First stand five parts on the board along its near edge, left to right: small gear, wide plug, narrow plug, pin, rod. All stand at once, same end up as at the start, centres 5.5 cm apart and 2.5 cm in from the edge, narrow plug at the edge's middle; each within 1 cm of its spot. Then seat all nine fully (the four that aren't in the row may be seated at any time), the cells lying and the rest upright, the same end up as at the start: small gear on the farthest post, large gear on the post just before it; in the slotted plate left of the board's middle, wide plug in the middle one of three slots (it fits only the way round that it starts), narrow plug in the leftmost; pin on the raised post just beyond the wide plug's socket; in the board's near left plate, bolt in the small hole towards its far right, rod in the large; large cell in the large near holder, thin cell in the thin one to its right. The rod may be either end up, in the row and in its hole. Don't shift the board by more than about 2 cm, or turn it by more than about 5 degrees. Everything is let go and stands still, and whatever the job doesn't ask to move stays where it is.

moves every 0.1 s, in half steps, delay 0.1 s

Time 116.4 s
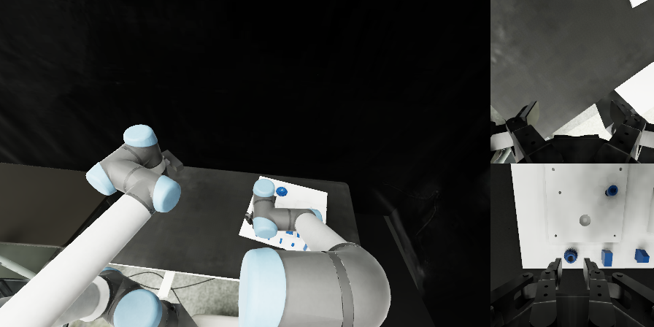C545 R519722369501600500595499470028 L429662367500600502571502430085

R496512500
hold
hold
R498512498
R498522498
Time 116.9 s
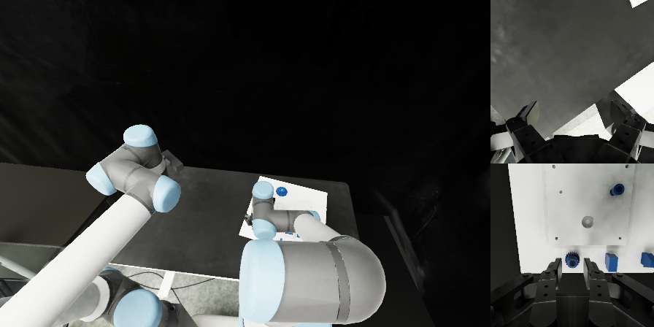C545 R519725369501600500595499470028 L429662367500600502571502430085

R500526498
R500522498
R500514498
R498508498
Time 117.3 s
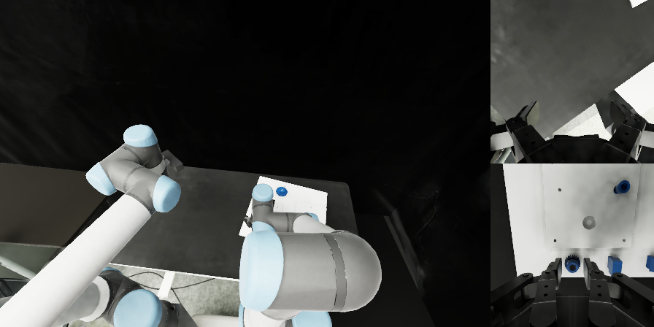C545 R519729369501600500595499470028 L429662367500600502571502430085

hold
hold
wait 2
R500500498500500500473
R500498500500500500473
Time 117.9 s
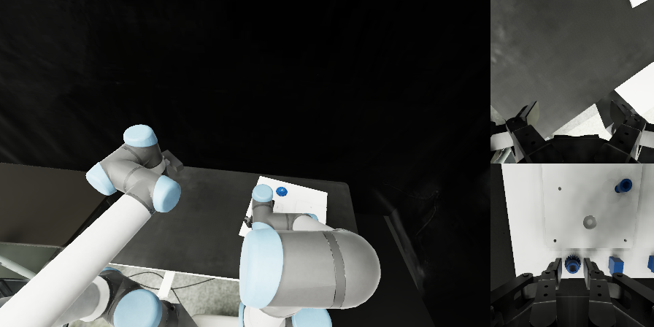C545 R519729369501600500595499470027 L429662367500600502571502430085

R500498500500500500475
R500498500500500500487
R500480500500500500487
R500460500500500500487
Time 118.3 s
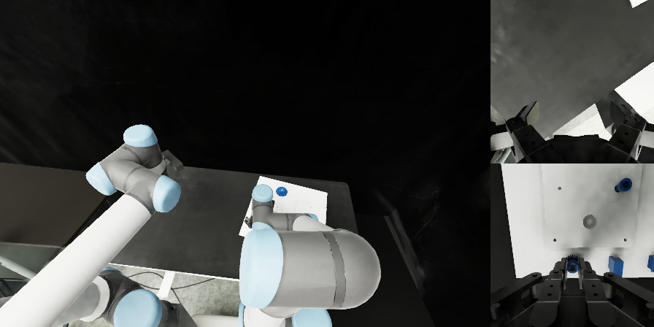C545 R519729369501600499595499470014 L429662367500600502571502430085

R500444502
R500442502
R500462504
R500482504
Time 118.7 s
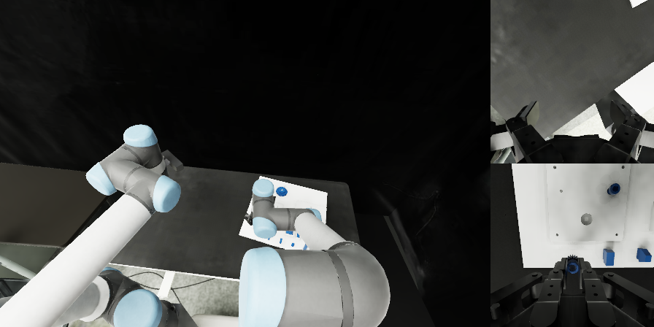C545 R519721368501600499595499470014 L429662367500600502571502430085

R500496504
R500496504
R500496502
R500496504
R500496504
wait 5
R500516500
R500532500
R500548498
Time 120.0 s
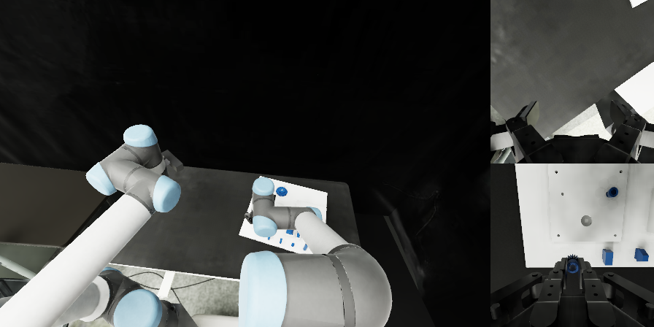C545 R519721369501600500595499470014 L429662367500600502571502430085

R500550498
R500540496
R500526496
R500512496
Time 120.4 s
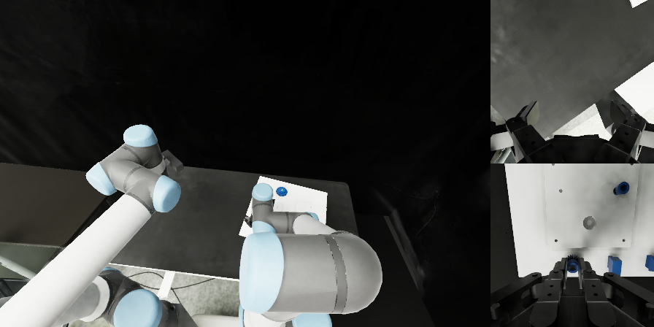C545 R519728369501600500595499470014 L429662367500600502571502430085

R500508496
R500504496
R500504496
hold
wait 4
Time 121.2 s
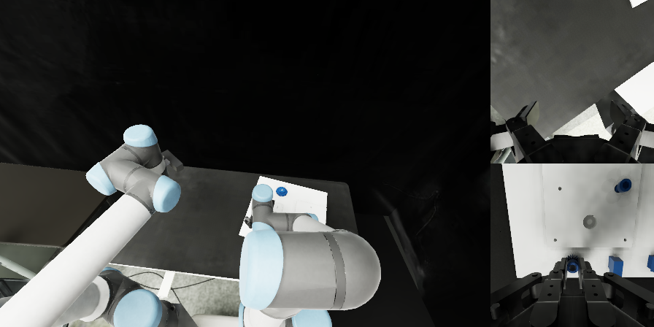C545 R519729369501600500595499470014 L429662367500600502571502430085

hold
R500500500500500500514
R500500500500500500514
R500482500500500500514
R502464500500500500505
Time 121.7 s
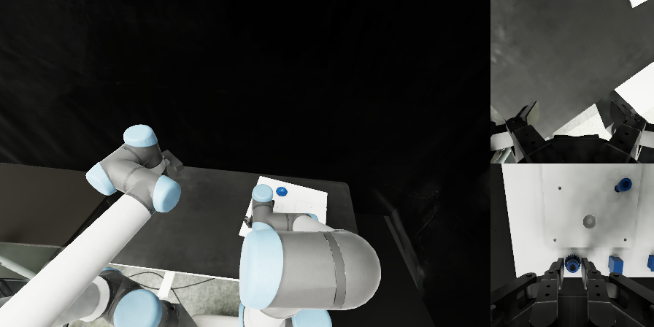C545 R519729369501600499595499470025 L429662367500600502571502430085

R527432494
R551414487
R593418476
R615436468
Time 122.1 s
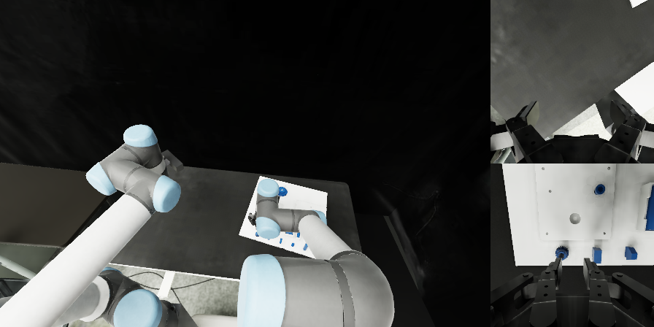C545 R524718367501600499595499470028 L429662367500600502571502430085

R636462464
R638476460
R638492458
R636498458
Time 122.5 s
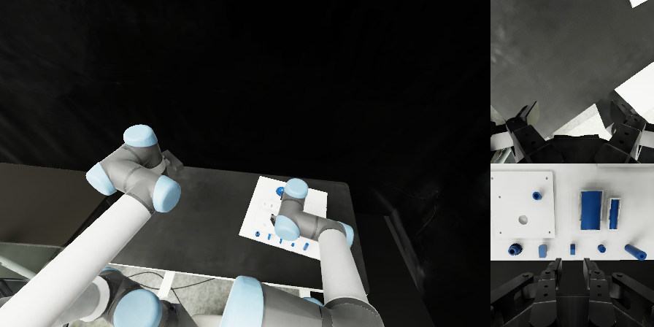C545 R548711360501600499595499470028 L429662367500600502571502430085

R620512463
R603524469
R562534479
R531536489
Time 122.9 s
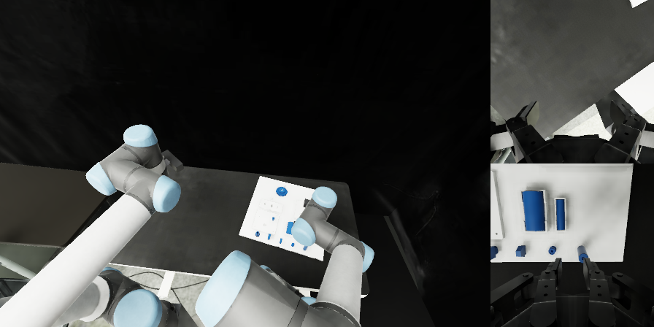C545 R569714354501600500595499470028 L429662367500600502571502430085

R506522497
R504510498
R502498500
hold
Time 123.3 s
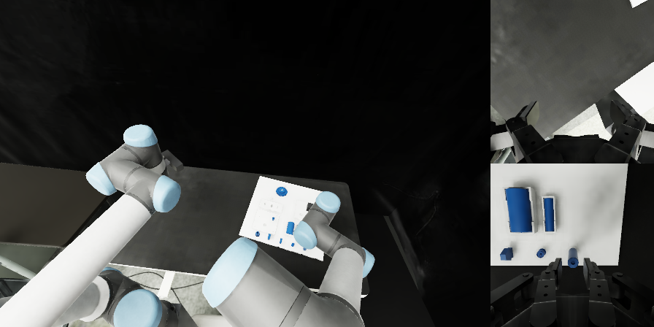C545 R571718353500600499595499470028 L429662367500600502571502430085

R488482505
R475466510
R430460524
R392466537
R357482545
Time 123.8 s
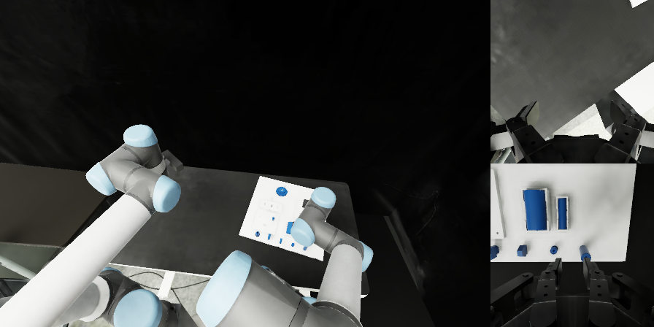C545 R563713355500600499595499470028 L429662367500600502571502430085

R351492547
R349508549
R351516549
R372540543
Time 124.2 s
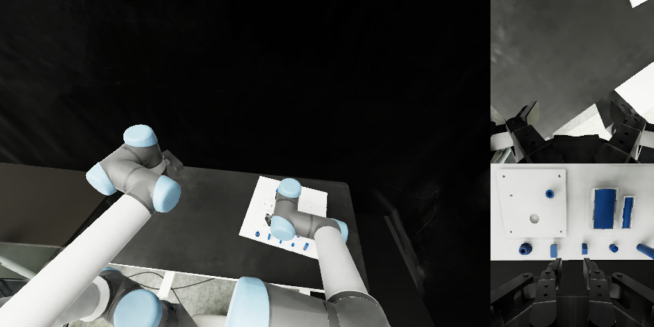C545 R536713363500600499595499470028 L429662367500600502571502430085

R392556537
R438558523
R469548513
R496526504
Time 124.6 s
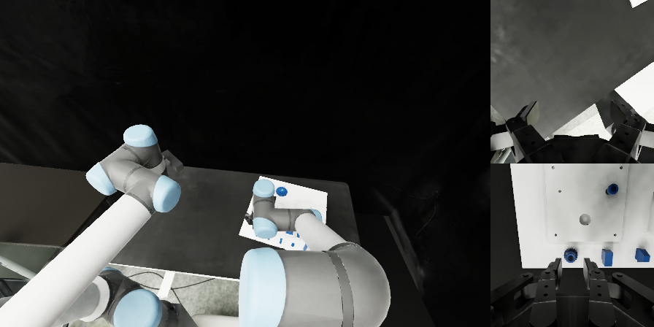C545 R519723368501600499595499470028 L429662367500600502571502430085

R498512502
hold
hold
R500510502
R500520502
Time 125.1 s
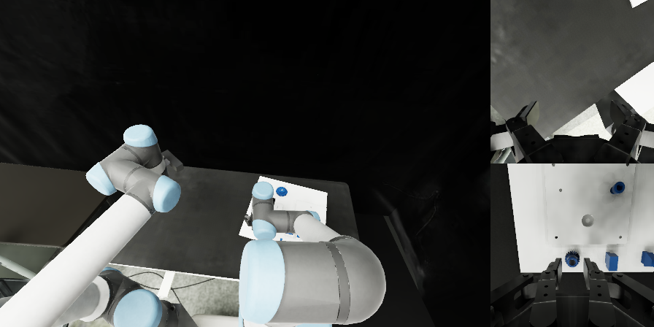C545 R519725369501600500595499470028 L429662367500600502571502430085

R500526500
R500522500
R500512498
R500504500
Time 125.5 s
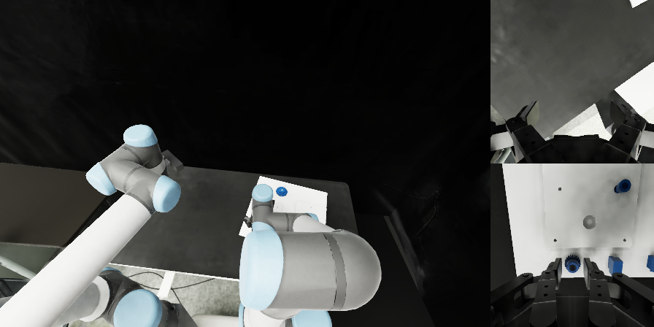C545 R519729369501600500595499470028 L429662367500600502571502430085

hold
hold
hold
R500498500500500500473
R500498500500500500473
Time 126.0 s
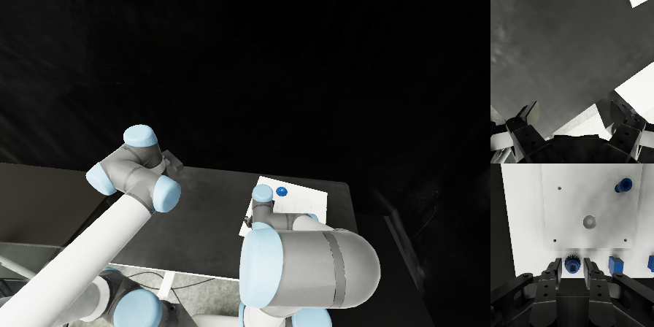C545 R519729369501600500595499470027 L429662367500600502571502430085

R500498500500500500475
R500498500500500500487
R500478500500500500487
R500460502500500500487
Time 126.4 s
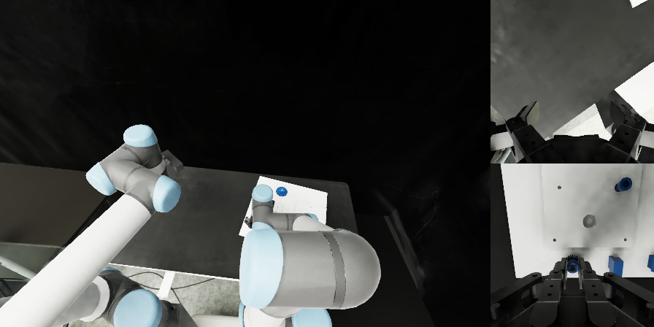C545 R519729369501600499595499470014 L429662367500600502571502430085

R500444504
R500444504
R500462502
R500482502
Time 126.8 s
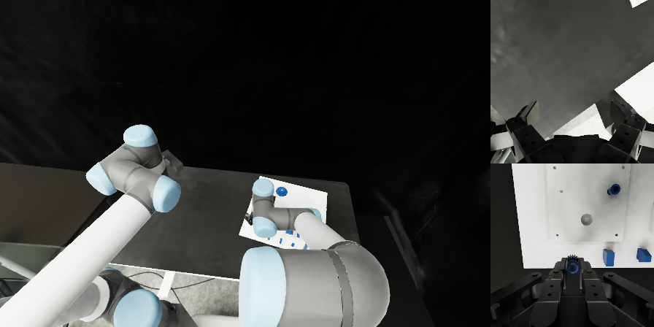C545 R519721369501600499595499470014 L429662367500600502571502430085

R500496502
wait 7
R500516500
R500534500
R500548498
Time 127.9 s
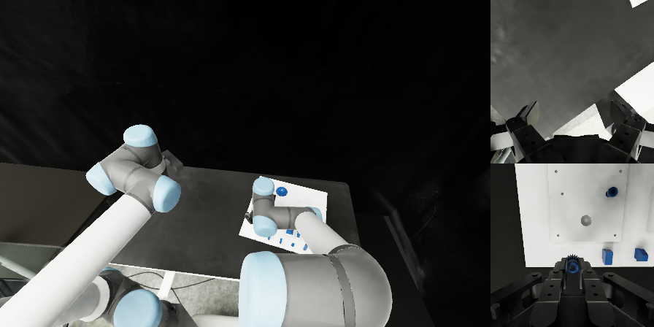C545 R519720369501600500595499470014 L429662367500600502571502430085

R500552498
R500540496
R500530496
R500514496
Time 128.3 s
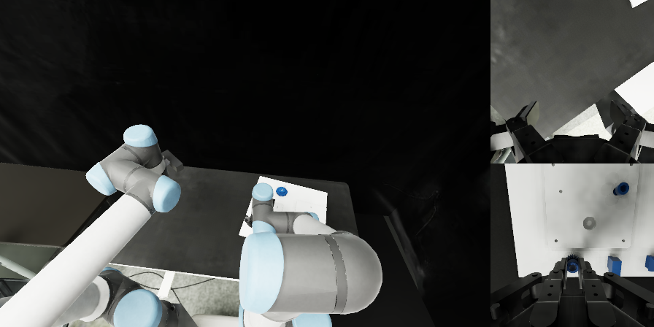C545 R519728369501600500595499470014 L429662367500600502571502430085

R500510496
R501506494
R500504496
R500504496
R500504496
R500504496
R500504496
R500504496
R500504496
R500504498
hold
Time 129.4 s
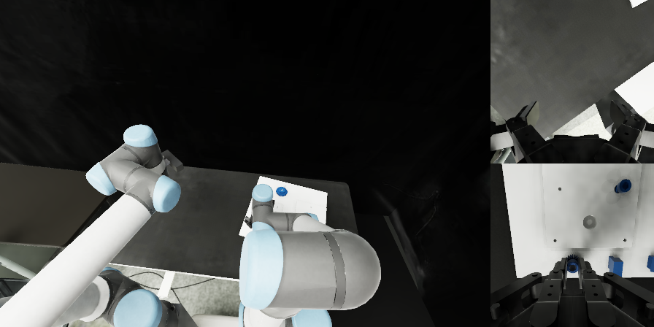C545 R519729369501600500595499470014 L429662367500600502571502430085

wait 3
R500500498500500500514
R500500498500500500514
R500482500500500500514
R500464500500500500505
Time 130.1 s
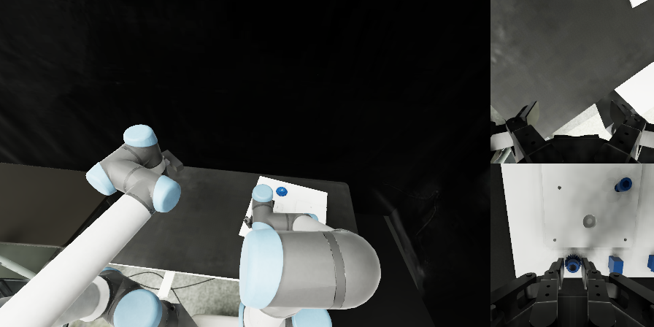C545 R519729369501600499595499470025 L429662367500600502571502430085

R527432494
R551412487
R594416476
R615436468
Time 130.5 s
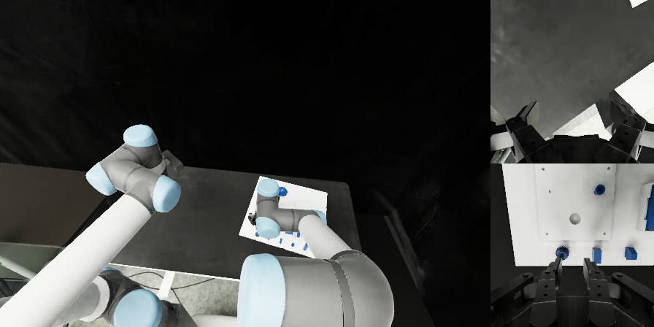C545 R524718367501600499595499470028 L429662367500600502571502430085

R636464462
R636476460
R638492458
R636498456
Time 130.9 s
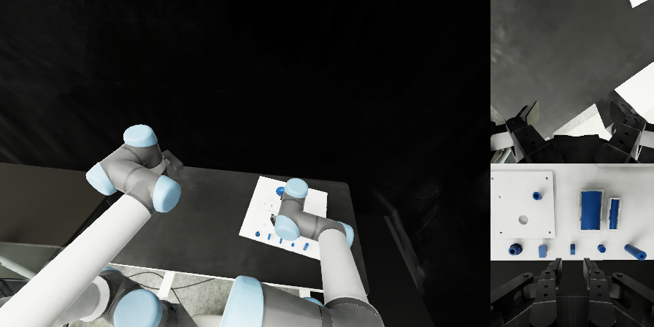C545 R548711360500600499595499470028 L429662367500600502571502430085

R620514463
R601526467
R562536479
R533536489
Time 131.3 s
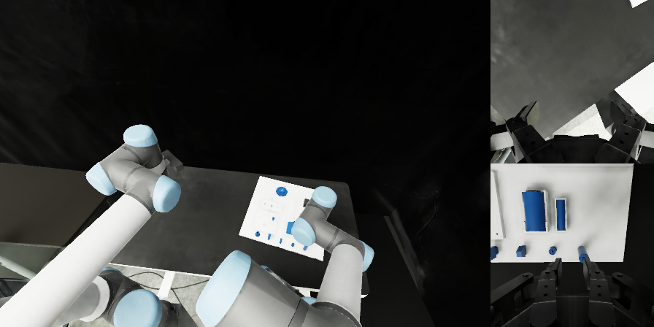C545 R569714354501600499595499470028 L429662367500600502571502430085

R506522497
R502510498
hold
hold
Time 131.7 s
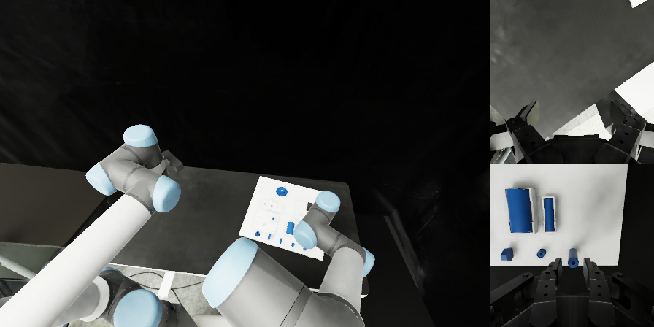C545 R571718353501600499595499470028 L429662367500600502571502430085

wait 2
R488484503
R475468508
R428462524
R390468536
R357482547
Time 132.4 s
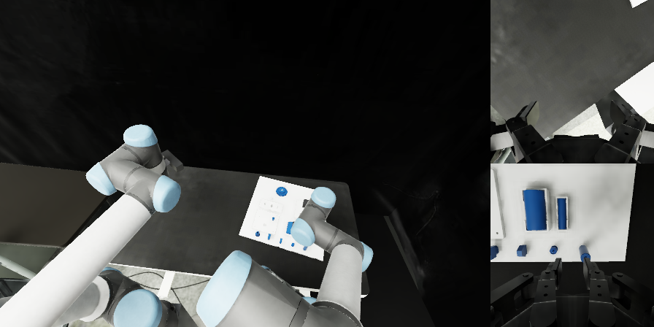C545 R563713355500600499595499470028 L429662367500600502571502430085

R353492549
R349508549
R349516549
R370540543
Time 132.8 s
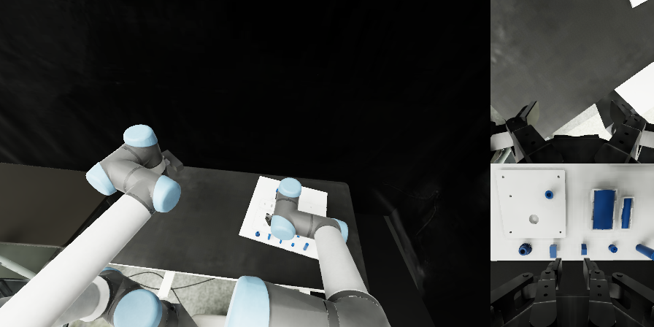C545 R536713363501600499595499470028 L429662367500600502571502430085

R390558536
R438560523
R467550513
R493526505
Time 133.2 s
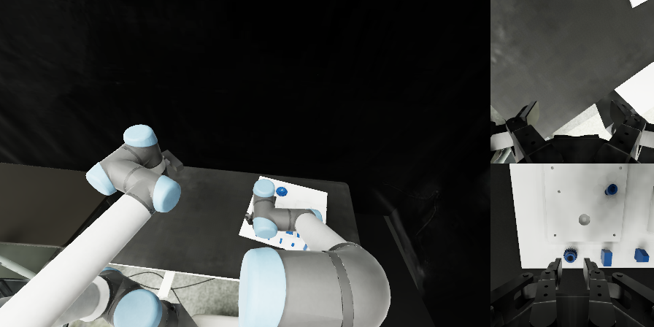C545 R519723369501600499595499470028 L429662367500600502571502430085

R496512502
hold
hold
R500510500
R500522500
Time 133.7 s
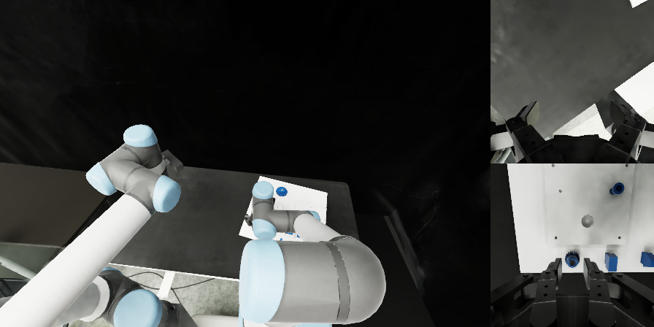C545 R519725369501600499595499470028 L429662367500600502571502430085

R500526500
R500522500
R500512500
R500506498
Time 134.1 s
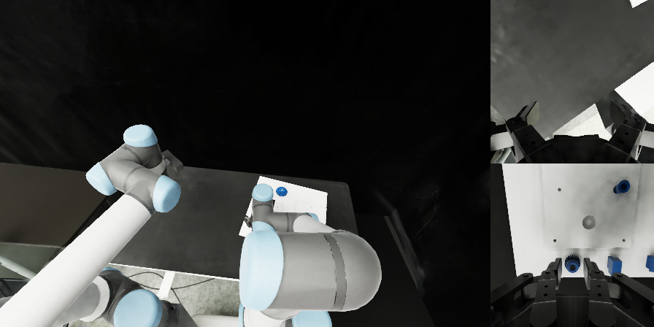C545 R519729369501600500595499470028 L429662367500600502571502430085

hold
hold
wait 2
R500500500500500502473
R500498500500500502473
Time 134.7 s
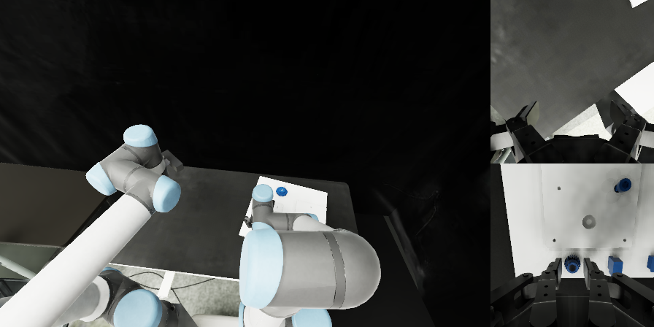C545 R519729369501600499595499470027 L429662367500600502571502430085

R500498500500500500475
R500498500500500500487
R500480502500500500487
R500462502500500500487
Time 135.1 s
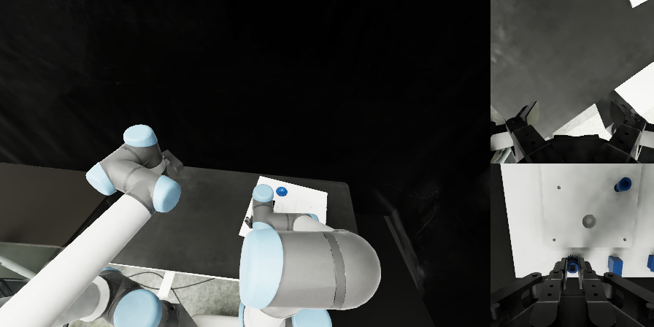C545 R519729369500600499595500470014 L429662367500600502571502430085

R500444502
R500442502
R500460504
R500482504
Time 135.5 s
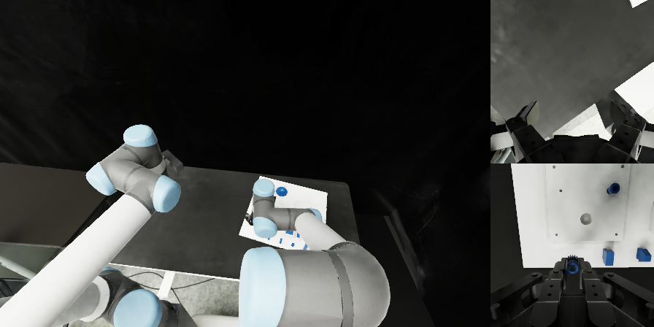C545 R519722368500600499595499470014 L429662367500600502571502430085

R500496504
R500496504
R500498502
R500498502
R500498504
R500496504
R500498502
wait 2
R500496502
R500496502
R500514502
R498530502
R498546502
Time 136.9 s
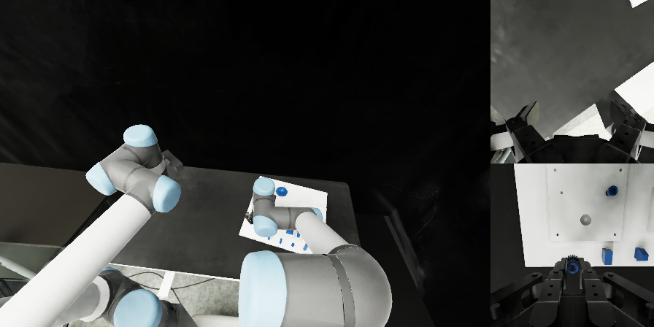C545 R519721369500600499595500470014 L429662367500600502571502430085

R498548500
R500538500
R500524498
R500510498
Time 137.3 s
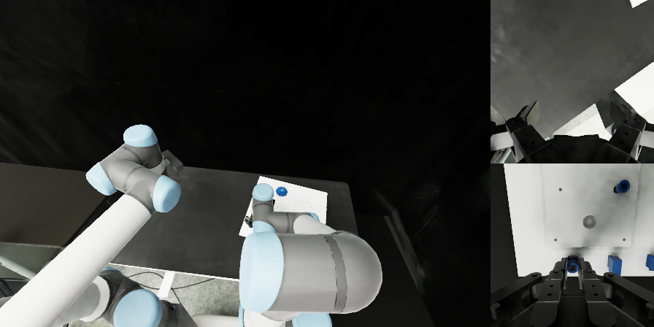C545 R519728369500600499595500470014 L429662367500600502571502430085

R500506498
hold
hold
R500502500500500500514
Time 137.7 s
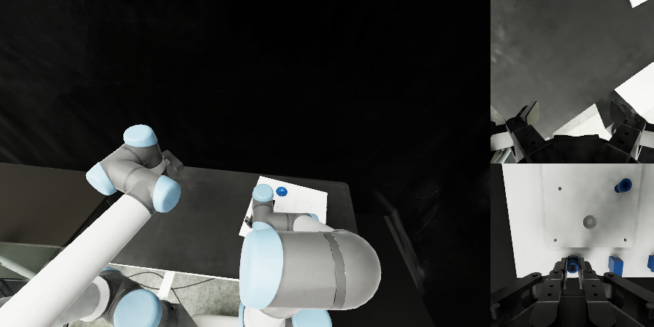C545 R519729369500600499595500470014 L429662367500600502571502430085

R500500500500500500514
R500482498500500500514
R500464498500500500505
R527432492
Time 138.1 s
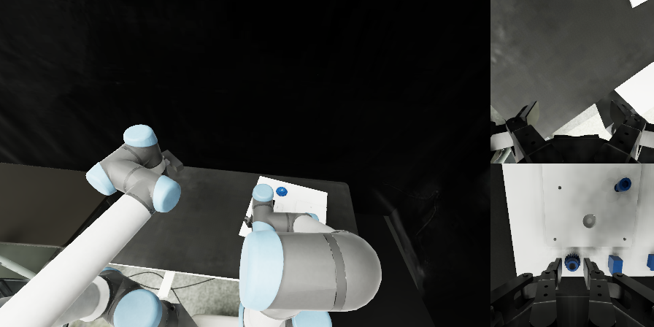C545 R519728369500600499595500470028 L429662367500600502571502430085

R551414489
R594420476
R615438470
R636464462
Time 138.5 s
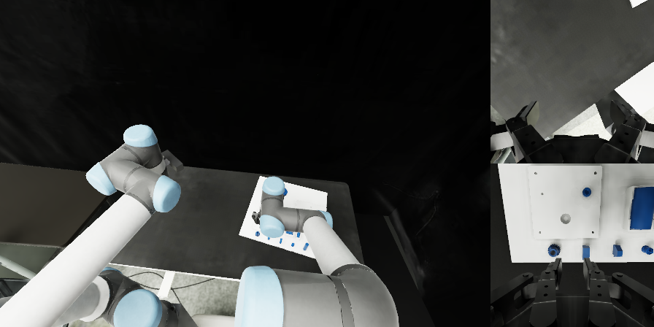C545 R529715365500600499595500470028 L429662367500600502571502430085

R636476460
R638494458
R636500458
R620516463
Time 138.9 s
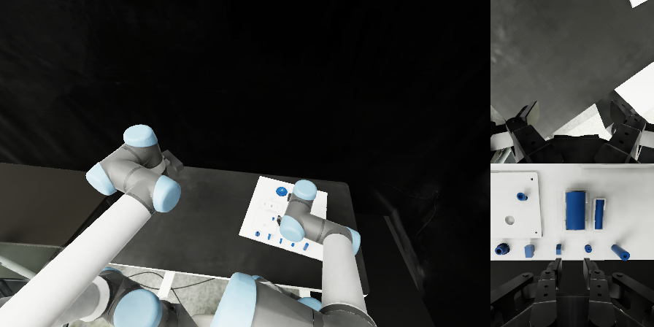C545 R554711358500600499595500470028 L429662367500600502571502430085

R601526467
R560534479
R533536489
R506524497
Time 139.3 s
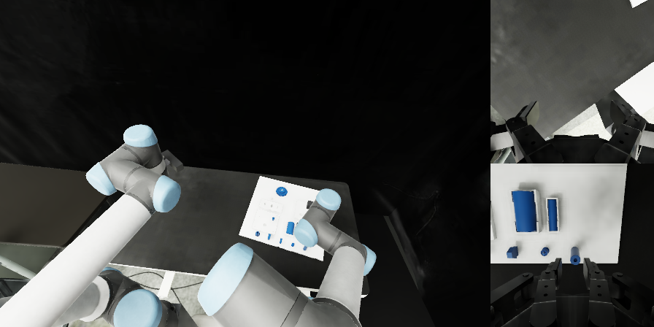C545 R570716353500600500595500470028 L429662367500600502571502430085

R504510498
hold
hold
R488484503
R475468508
